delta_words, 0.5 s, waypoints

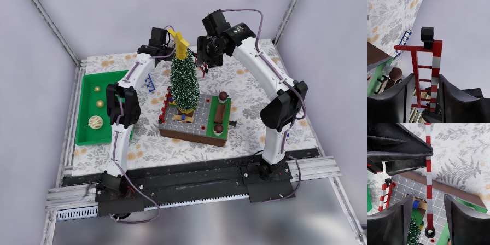R 68 630 591, -26 80 54, 96 24 11, 47. L 43 669 650, 90 39 22, 26 -85 46, 35. Camera 881, -2 89 46, 100 2 0

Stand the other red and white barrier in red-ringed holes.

R up 3 tipaway 0 close 44 L up 1 tipaway 0 close 35
